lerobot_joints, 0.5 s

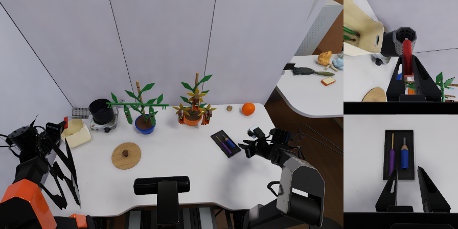R joints -23 92 -44 7 38 -39, 322 -356 93, 67 37 -64, 48 -88 0, 30. L joints 28 83 -54 -9 -28 -57, 359 441 226, 95 -2 -31, 28 -38 88, 15. Camera -88 -18 814, 64 -1 -77, -2 -100 -1
{"right_j1.pos": -23.2, "right_j2.pos": 91.8, "right_j3.pos": -44.0, "right_j4.pos": 7.0, "right_j5.pos": 37.6, "right_j6.pos": -39.3, "right_grip.pos": 32, "left_j1.pos": 28.4, "left_j2.pos": 82.7, "left_j3.pos": -53.5, "left_j4.pos": -8.9, "left_j5.pos": -27.5, "left_j6.pos": -57.4, "left_grip.pos": 16}

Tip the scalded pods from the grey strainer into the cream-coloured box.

{"right_j1.pos": -23.2, "right_j2.pos": 91.8, "right_j3.pos": -44.0, "right_j4.pos": 7.0, "right_j5.pos": 37.6, "right_j6.pos": -39.3, "right_grip.pos": 32, "left_j1.pos": 24.2, "left_j2.pos": 83.1, "left_j3.pos": -67.3, "left_j4.pos": 8.9, "left_j5.pos": -21.3, "left_j6.pos": -36.0, "left_grip.pos": 0}
